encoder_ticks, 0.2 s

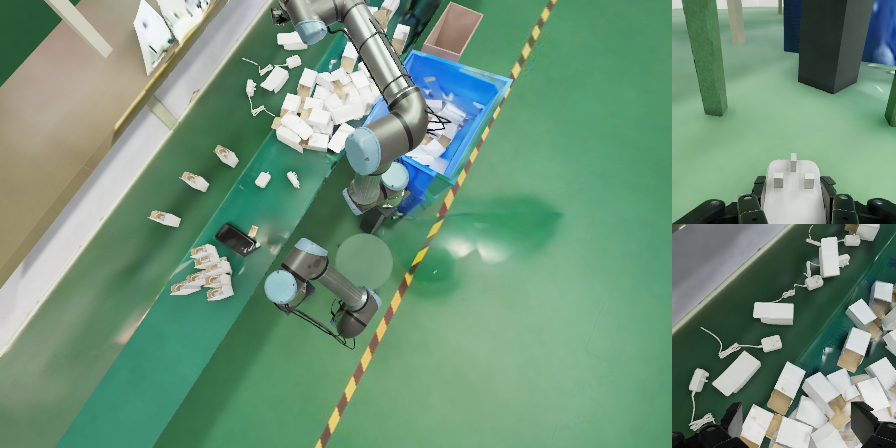R joints 75 -89 80 -104 -100 -161, 588 -371 445, 32 -26 -91, -59 -80 3, 88. L joints -81 43 53 -138 -47 32, -145 -39 -723, 64 -59 -50, -68 -73 0, 47. Camera -159 178 1349, 16 -16 -98, -71 -71 0
2897,1033,2961,870,911,216,88,1122,2537,2648,478,1513,2415,47

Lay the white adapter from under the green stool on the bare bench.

2897,1033,2961,870,911,216,87,1119,2533,2652,473,1511,2413,7
